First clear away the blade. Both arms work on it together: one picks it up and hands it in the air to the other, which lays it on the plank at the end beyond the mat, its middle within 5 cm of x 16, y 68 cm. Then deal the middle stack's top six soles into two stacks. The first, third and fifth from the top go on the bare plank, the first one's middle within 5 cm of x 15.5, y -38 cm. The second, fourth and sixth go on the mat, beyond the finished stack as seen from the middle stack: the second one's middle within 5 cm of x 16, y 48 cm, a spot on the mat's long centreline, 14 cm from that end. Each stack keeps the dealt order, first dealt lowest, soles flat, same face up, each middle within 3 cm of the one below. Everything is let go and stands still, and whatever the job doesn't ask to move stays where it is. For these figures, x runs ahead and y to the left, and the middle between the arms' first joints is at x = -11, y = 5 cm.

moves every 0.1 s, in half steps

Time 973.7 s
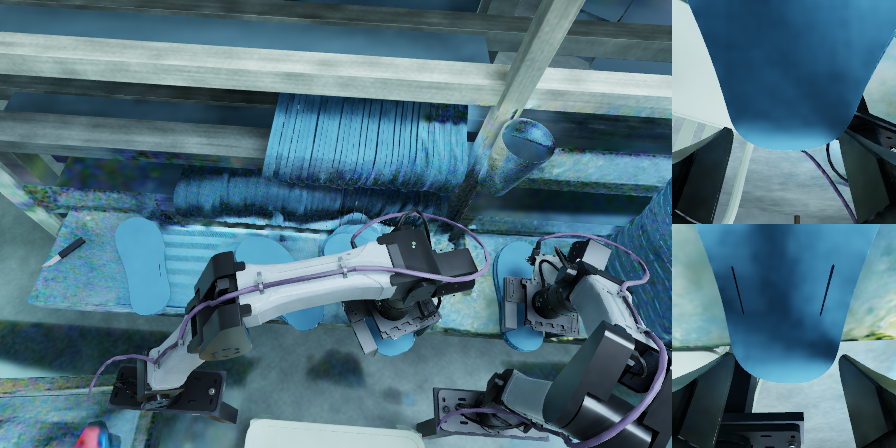C560 R610706308502599516599501486086 L534678295497600500592503540087

R470476441479496514500 L499494524501502494500
R470472443481498512500 L500490520501502494500
R485468469490498505500 L500490516501502494500
R497468492500500500500 L497488514501502494500
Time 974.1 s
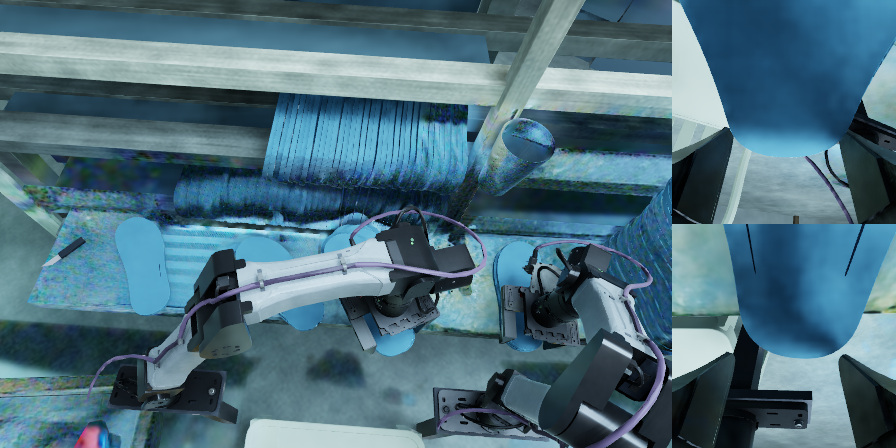C560 R607704302497600509599504486086 L534679296497600500592503540087

R507468507506500497500 L497490514
R512468515508500495500 L495488515
R514470517508502495500 L495486515
R512470515508502495500 L495484515
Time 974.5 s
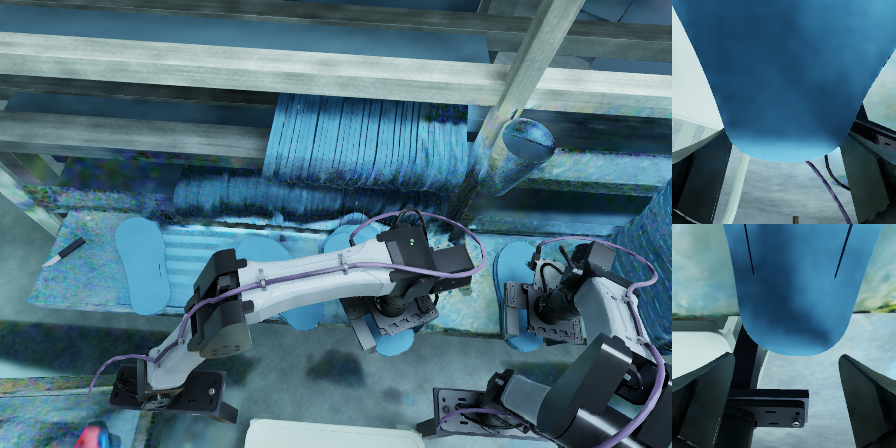C560 R608702304499599512599503486086 L534680297497600500591503540087

R512472515508502495500 L495482515501500494500
R514472517509502493500 L495480515
R512472517509502493500 L495480513
R512474515508502495500 L497480506
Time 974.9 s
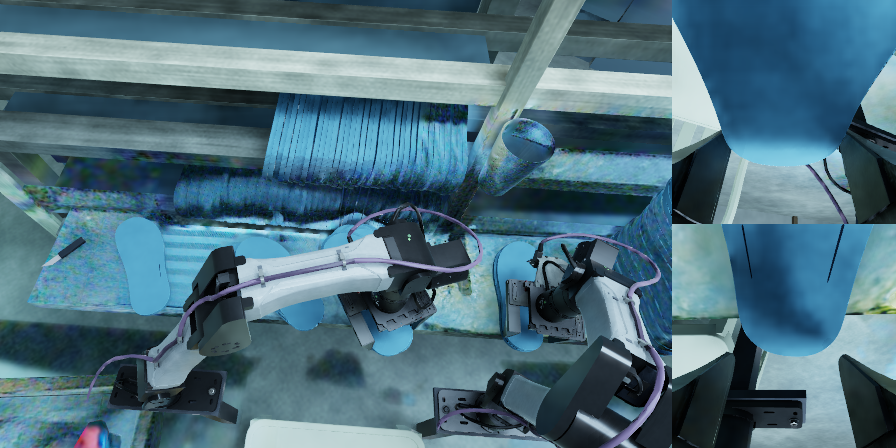C560 R609701305500599514599502486086 L533679298497600500591503541087

R509476513508502495500 L500480502
R509478511506502495500 L502486500
R507480507506502497500 L504494500
R507480507506502497500
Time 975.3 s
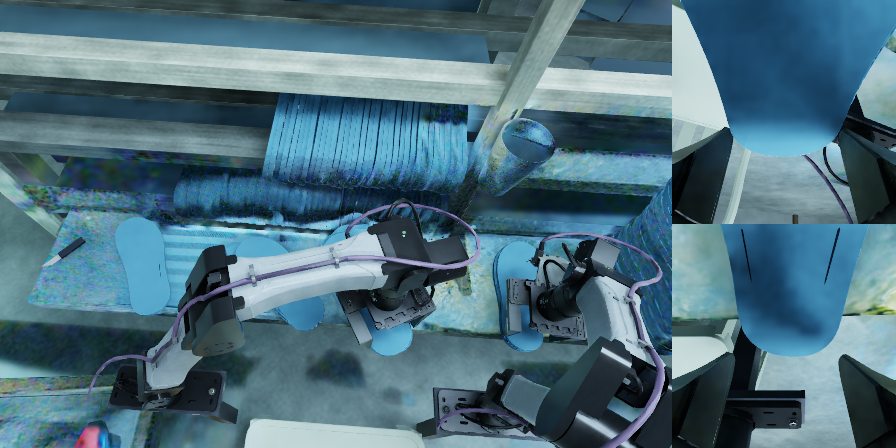C560 R609700305501599515599502486086 L533677299499600500592501540087

R507480507504502496500 L504500500
R505484508
R502490502
R497498494
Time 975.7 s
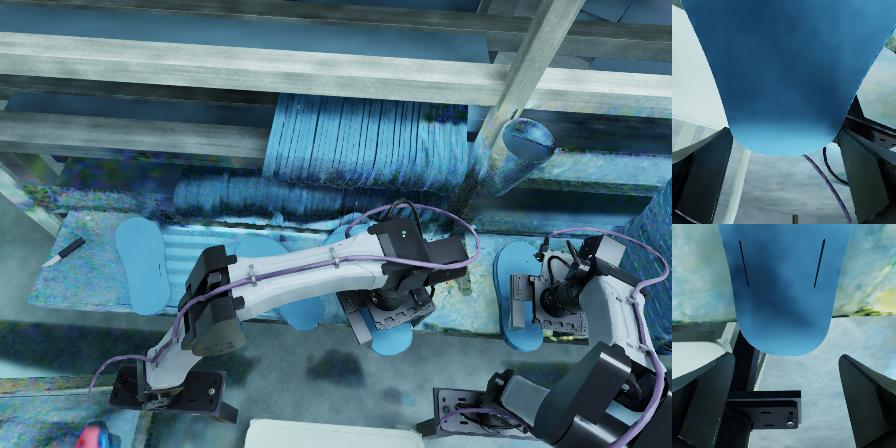C560 R610698307502598517599500486086 L533677299499600500592501540087

R497500492
R500500496
hold
hold
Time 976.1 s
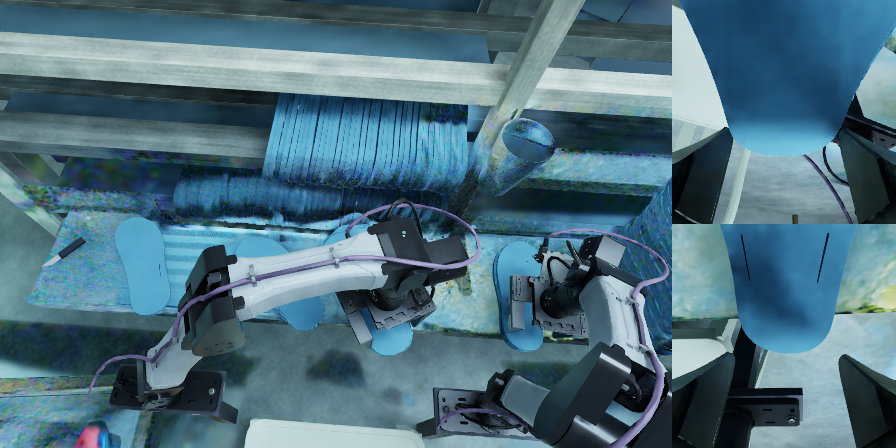C560 R610698306502599516599501486086 L533677299499600500592501540087

hold
hold
L502500500500500500460
L502500500500500500460
L502500500500500500460
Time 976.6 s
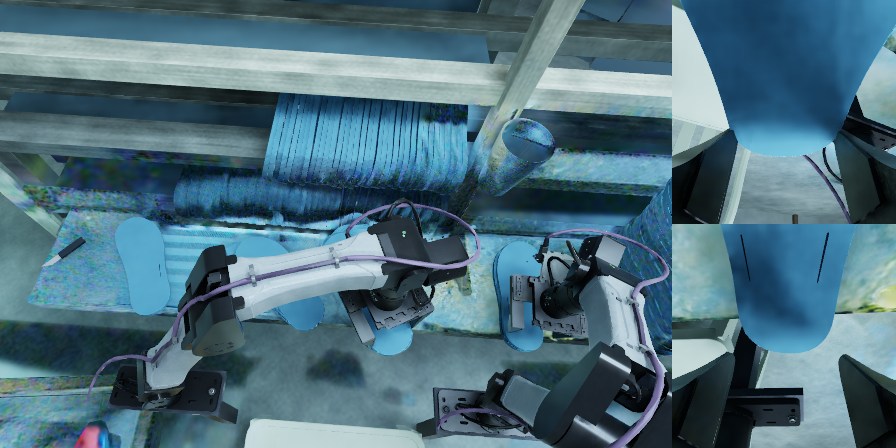C560 R610698306502599516599501485086 L533677299499600500592500540079

L502500500500500500460
L502502500498500502460
L496482500
L490462499498500502490
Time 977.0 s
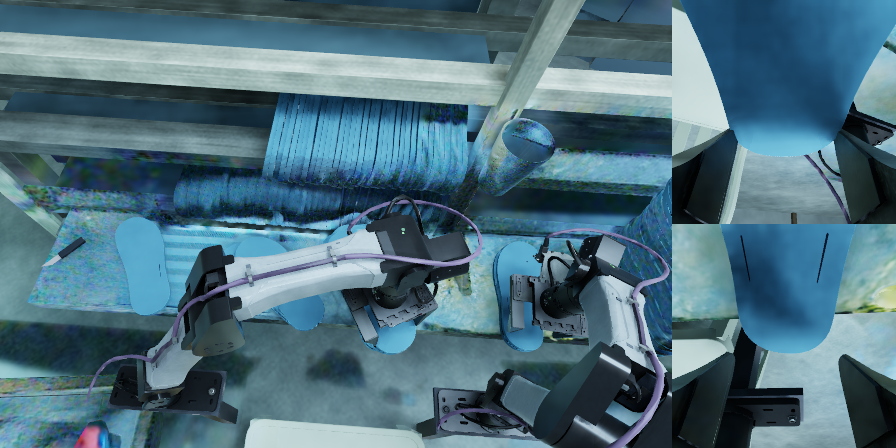C560 R610698306502599517599501485086 L535674299503600502592496540079

L452472499499500506490
L415494499495500513490
L396502501495502515490
L398488507
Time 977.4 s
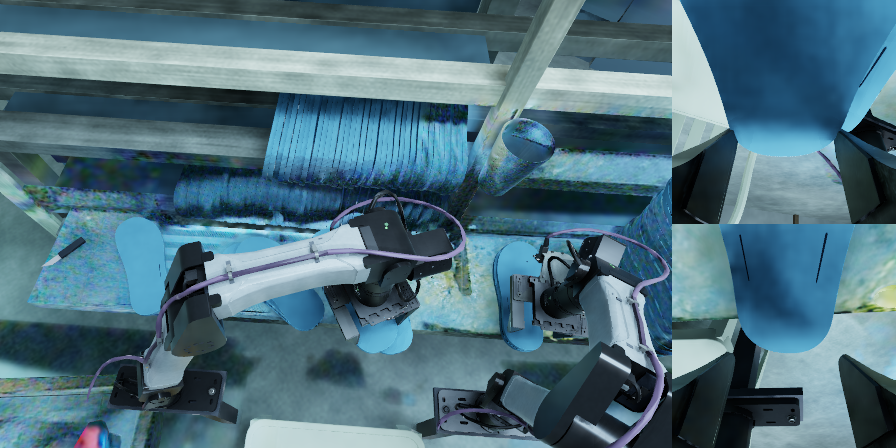C560 R610698306502599516599500485086 L524673299497600500591503541079

L407484510
L410492507
L410500507
L412506509
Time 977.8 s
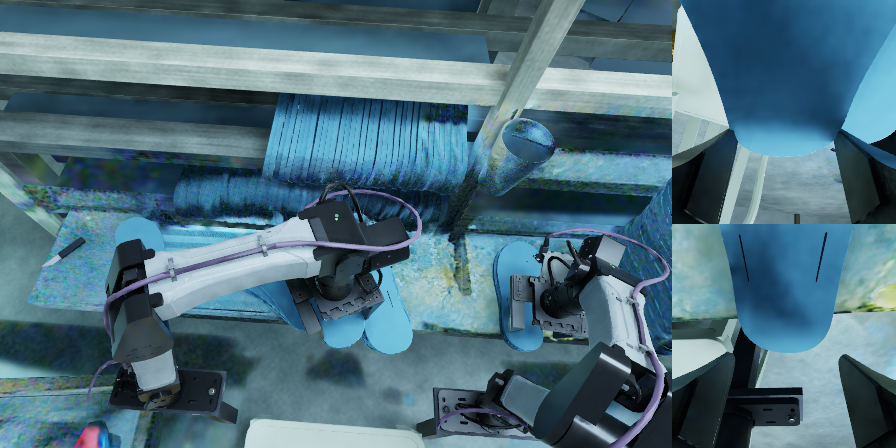C560 R610698306502599516599500485086 L510671300498600500591502541079

L412508509
L411510511
L409512512500506498490
L410514509500506498490
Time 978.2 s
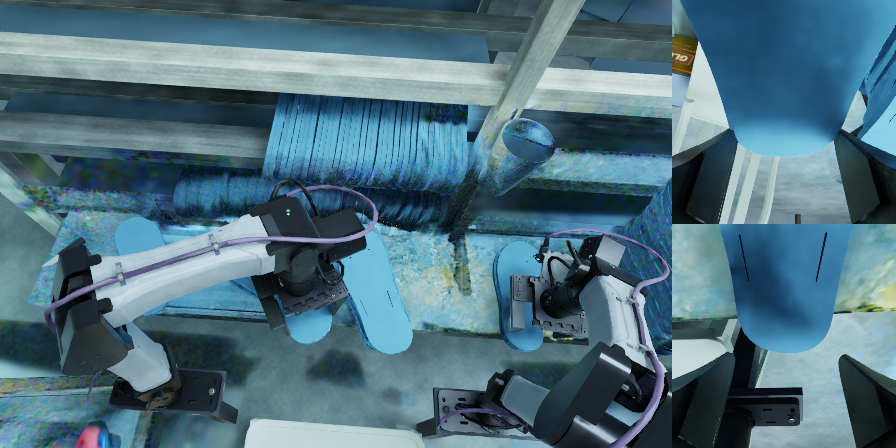C560 R610698306502599516599500485086 L496671303499600500591501542079

R487490495502496500500 L411516511500506498490
R475480493500490500500 L411520511500508500490
R467472487500488502500 L410522509500508500490
R452458481500482502500 L411526511498508500490
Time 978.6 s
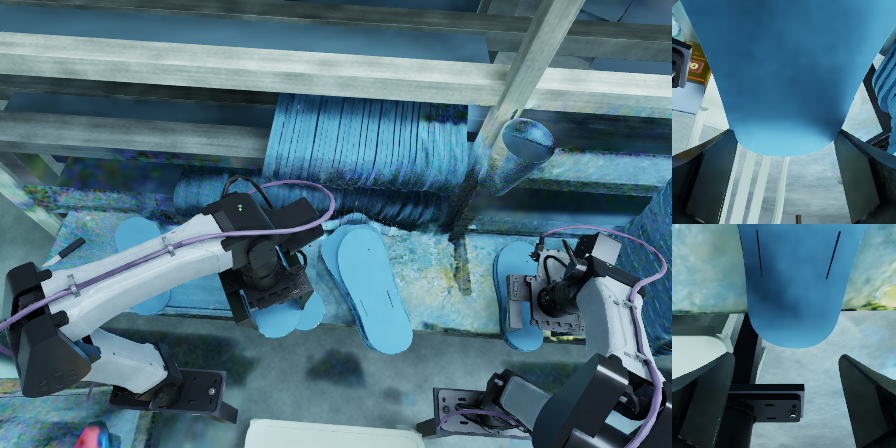C560 R607696306502598517599500490086 L482673305500600501591500542079

R441450474498480502500 L411528511498508500490
R432446469498476502500 L413528513498510500490
R428444463496478502500 L415530511498510500490
R427446459492478503500 L412530509498512500490
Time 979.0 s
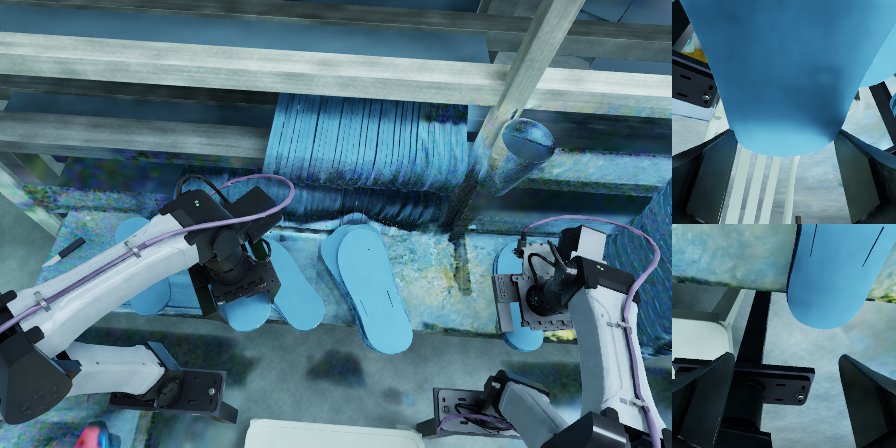C560 R598687305500598520600499505086 L468676309500600501590500543079

R429448457492480503500 L414530509498512500490
R429452457490482503500 L414532507498512500490
R427456455492484503500 L414532509498514500490
R429460457492484501500 L416532507498514500490
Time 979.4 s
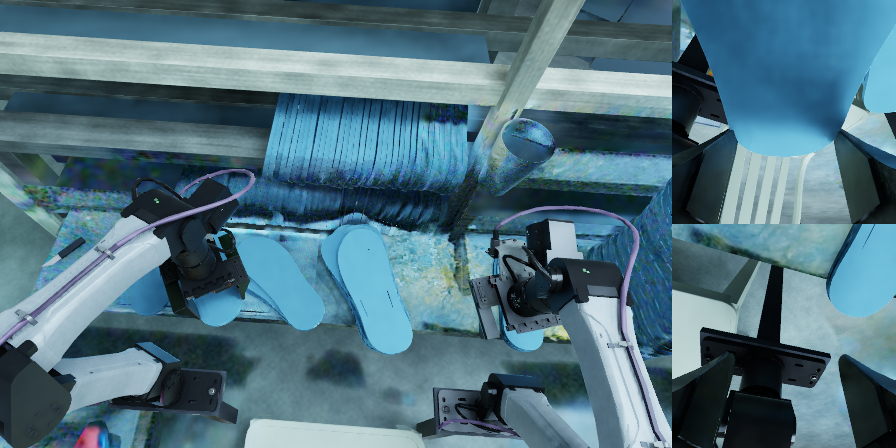C560 R587679302497598520598500518086 L456679312499600501590500544079

R427464459492488501500 L416532509498516500490
R428468463494490501500 L414534509500516500490
R430472467494494499500 L416534509500516500490
R429478471494496499500 L416534509500516500490
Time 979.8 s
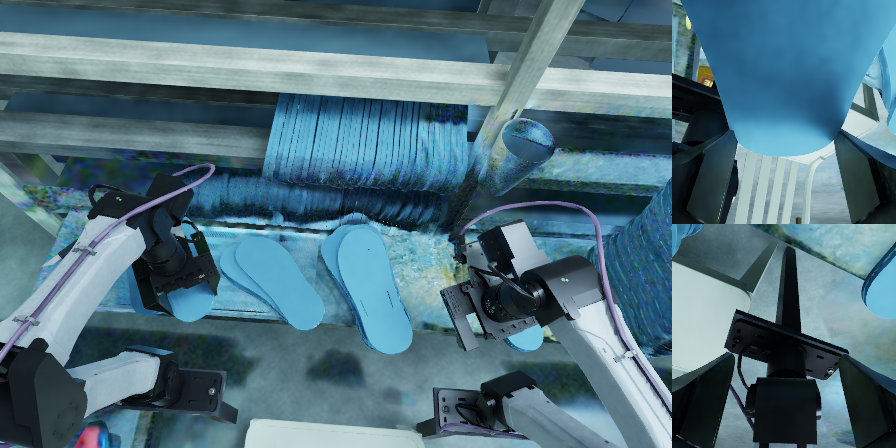C560 R574673298493598518594501533086 L442683315499600500590501545079

R427484476494498497500 L416532509500518500490
R427490479494498497500 L419534511500516500490
R426496484496500496500 L421542510498516500490
R424498488498502498500 L423552512494518499490
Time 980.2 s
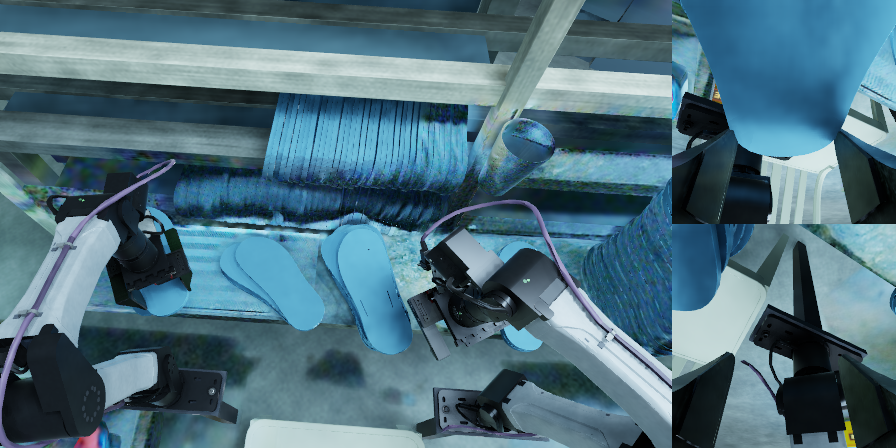C560 R559671294493599514591501542086 L427686319499600503590500544079

R425500492502500500500 L427558514494516499490
R424504500504502502500 L435564517496516498490
R430508505504502502500 L448566518498514498490
R437508509 L459564514498512500490
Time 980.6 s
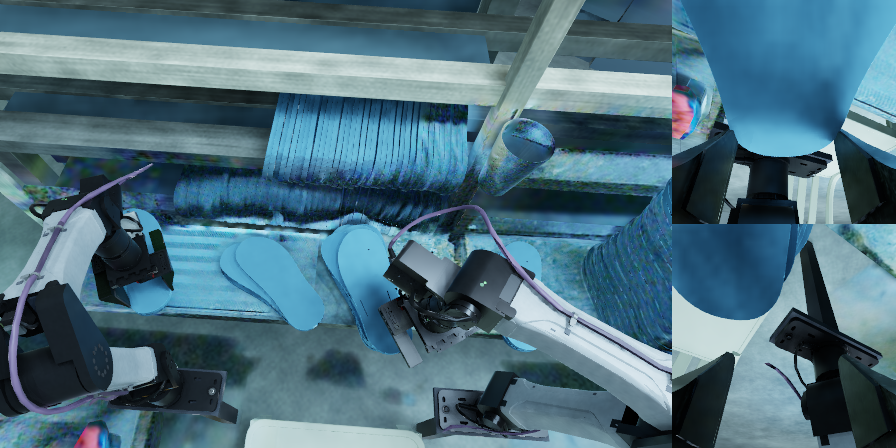C560 R550671292494599512589500545086 L418692322499600501591501541079

R445506508504502504500 L467558512498510500490
R456504507504500504500 L477546506500508500490
R464504506 L482542504498506498490
R473504507 L488540499
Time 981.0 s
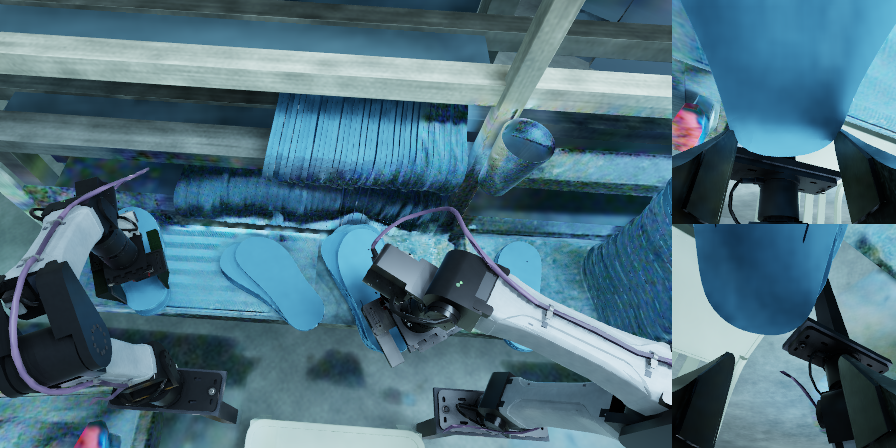C560 R543672293493599513589500545086 L413698325498600502592501539079

R475504507 L491540495496504498490
R476504505 L495538492496502498490
R478504504504498502500 L495538490496502498490
R478504504 L495538492494502497490
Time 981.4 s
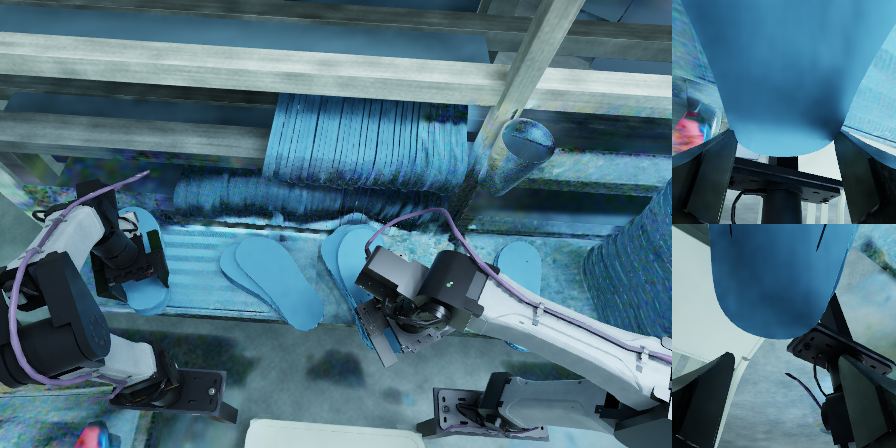C560 R540672293494599513589500545086 L411701327498600503592501538079

R478504504 L495538490494502497490
R483504506 L497532488494502497490
R486504505 L501526486494502497490
R490502505 L504522483494502497490
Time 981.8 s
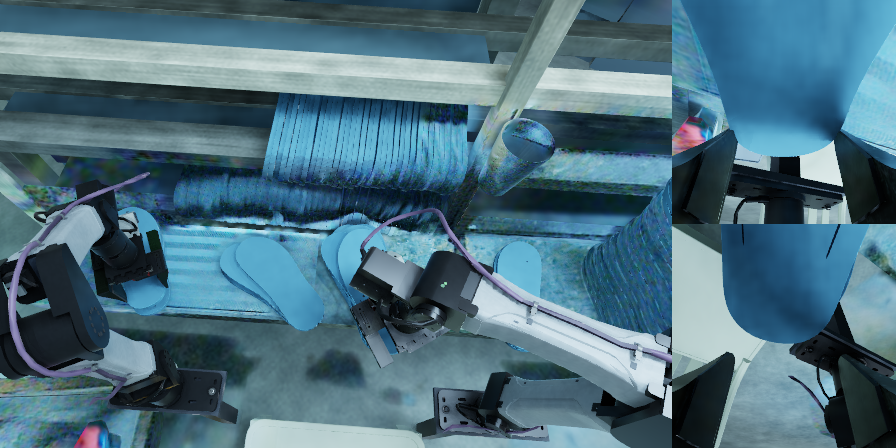C560 R539673293493599513589500546086 L410703328498600503593501538079

R490502505 L504520481494500497490
R492502505 L506520481494500497490
R494502503 L506520481492500497490
R496502502 L504516483494502497490
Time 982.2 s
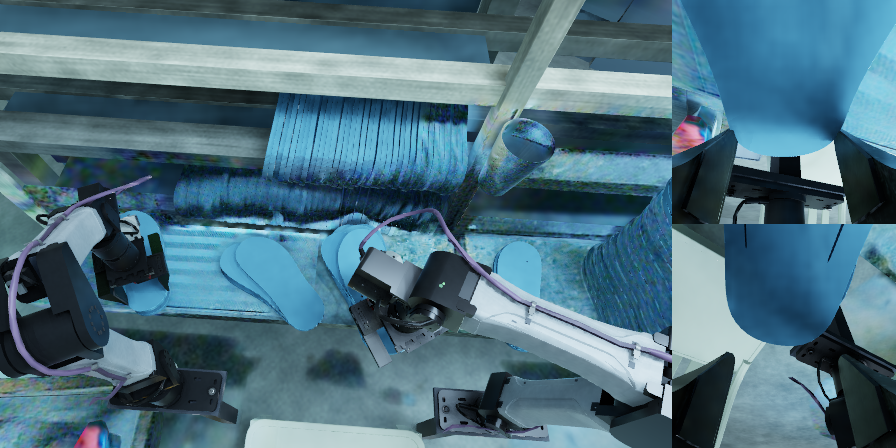C560 R538673293493599514589500546086 L411704326498600502593501538079

L501510492
L500504496
hold
hold
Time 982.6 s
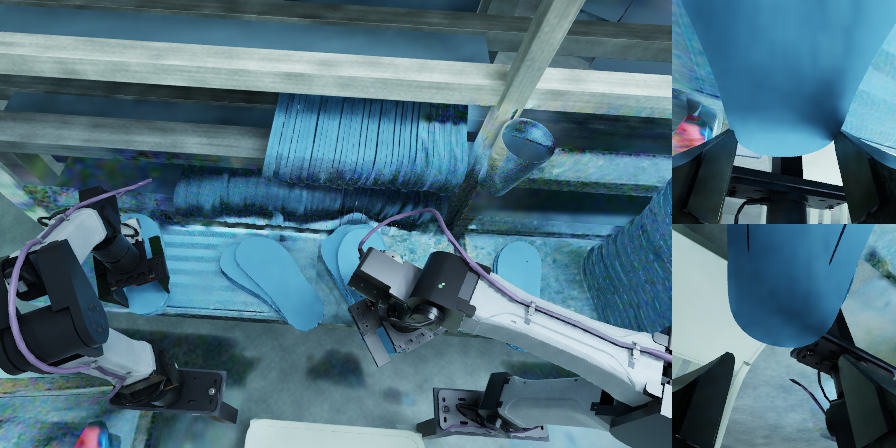C560 R538673293493599515589500546086 L410705325499600500593501537079

hold
R494504503500510502500 L499506506502498502490
R489508507500522504500 L495512515506498503490
R487510507500526504500 L499516506502498502490
R491512507500526502500 L504516496498498498490
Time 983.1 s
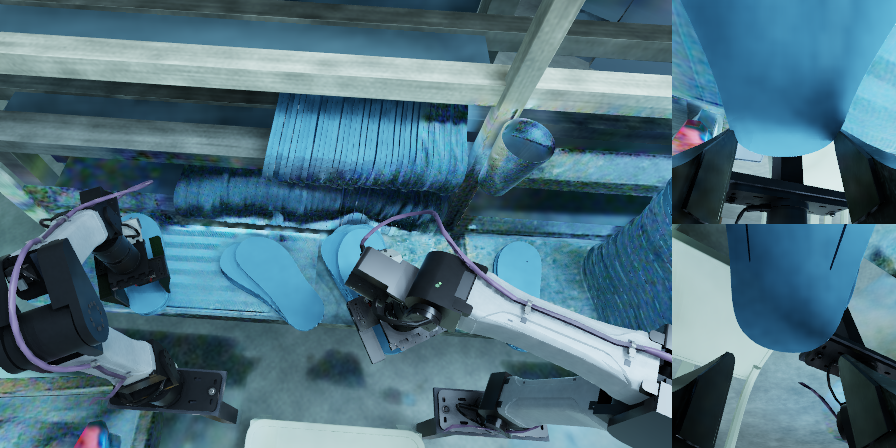C560 R536673294492598516592501538086 L410707326499600502593501537079

R495512507500524500500 L505510493
R497514506500522500500 L504506496
R499516506500516500500 L502502500500498500514
R499516506500510500500 L502502498498498500510
